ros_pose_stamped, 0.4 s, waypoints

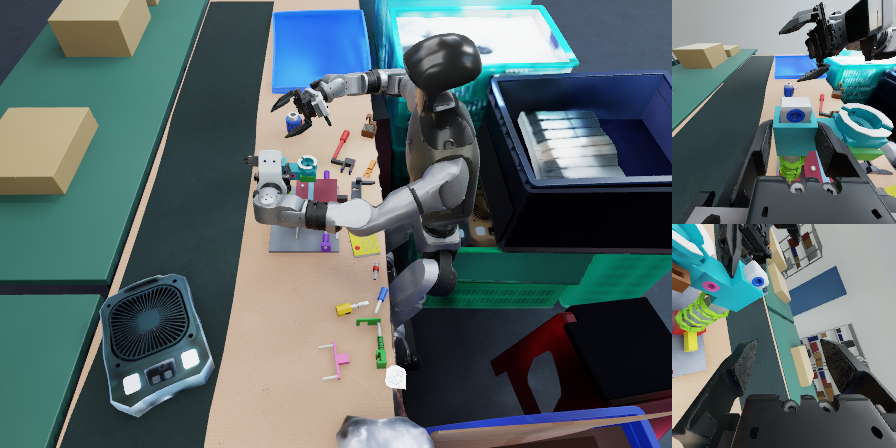R 350 -141 233, 78 61 -16, 40 -28 87, 69. L 362 -30 198, -5 -97 -25, -100 5 -1, 42. Camera 260 737 948, -3 -61 -79, -100 5 0
right_pose: {position: {x: 0.3497, y: -0.1410, z: 0.2327}, orientation: {x: 0.490, y: 0.585, z: 0.632, w: 0.134}}
right_gripper: {position: 0.0685}
left_pose: {position: {x: 0.3617, y: -0.0304, z: 0.1975}, orientation: {x: 0.542, y: -0.576, z: 0.425, w: 0.441}}
left_gripper: {position: 0.0419}

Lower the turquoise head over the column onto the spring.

right_pose: {position: {x: 0.3498, y: -0.1413, z: 0.2326}, orientation: {x: 0.490, y: 0.585, z: 0.632, w: 0.134}}
right_gripper: {position: 0.0694}
left_pose: {position: {x: 0.3613, y: -0.0302, z: 0.1879}, orientation: {x: 0.544, y: -0.575, z: 0.424, w: 0.440}}
left_gripper: {position: 0.0000}
